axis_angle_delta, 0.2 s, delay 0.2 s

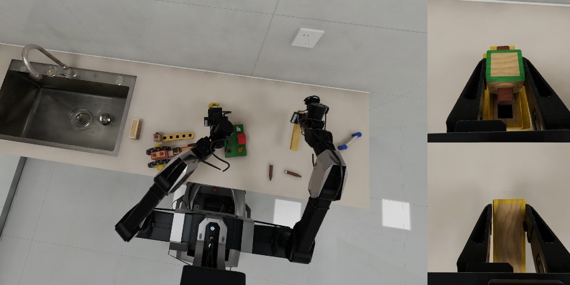R 586 -347 79, 63 -8 -78, -13 -99 0, 31. L 547 60 111, 90 18 -38, 18 -98 -5, 31. Camera 239 20 950, 18 3 -98, 13 -99 -1

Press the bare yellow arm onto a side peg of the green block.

right position: -7.2 4.3 7.5; rotation: 0.89 0.43 -0.16 24.1; gripper: 0.0
left position: -4.8 -6.4 3.7; rotation: 0.16 -0.02 -0.99 28.1; gripper: 0.0
